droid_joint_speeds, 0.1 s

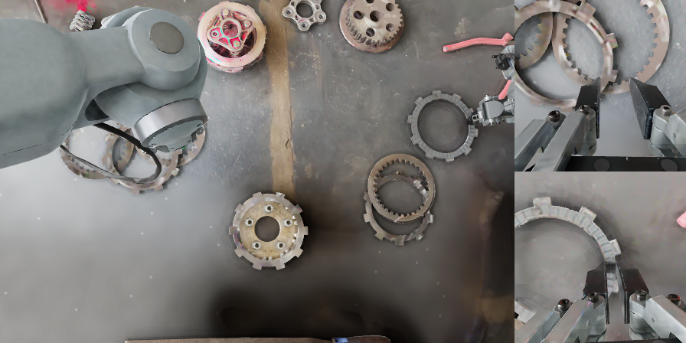R joints 3 75 -128 28 127 -31 -19, 552 -316 18, 6 0 -100, 36 -93 2, 9. L joints 21 -59 53 -75 -141 0 -63, 394 136 42, 0 0 -100, 62 -78 0, 25. Camera 280 52 699, 15 -6 -99, 23 -97 10

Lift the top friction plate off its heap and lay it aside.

[-0.07, 0.03, 0.00, -0.11, 0.00, -0.01, -0.03, 1.00, 0.00, 0.03, -0.04, 0.04, -0.03, -0.01, 0.01, 0.75]
